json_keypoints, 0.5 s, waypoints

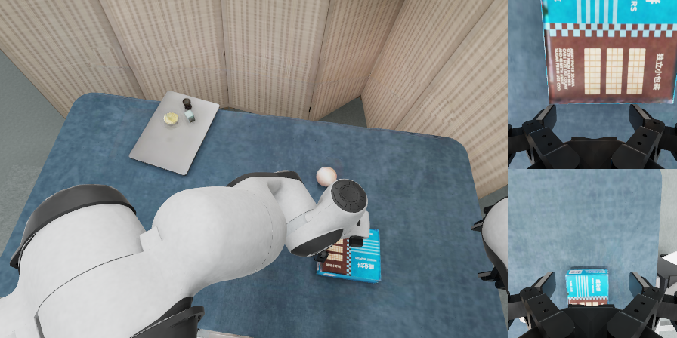R 337 -461 300, 0 0 -100, -100 1 0, 85. L 375 -187 52, -1 -1 -100, -100 -2 1, 85. Camera 153 -42 897, 43 7 -90, 17 -99 0
{"right": {"points": [336.5, -460.4, 420.2, 389.3, -461.5, 300.3, 284.4, -460.2, 300.0]}, "left": {"points": [376.3, -184.9, 171.5, 323.0, -188.0, 51.9, 427.8, -185.4, 51.1]}}

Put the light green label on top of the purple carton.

{"right": {"points": [337.2, -460.2, 419.6, 389.6, -461.8, 299.6, 284.7, -460.2, 299.7]}, "left": {"points": [403.5, -88.8, 206.9, 359.3, -104.1, 87.0, 447.2, -72.9, 86.8]}}
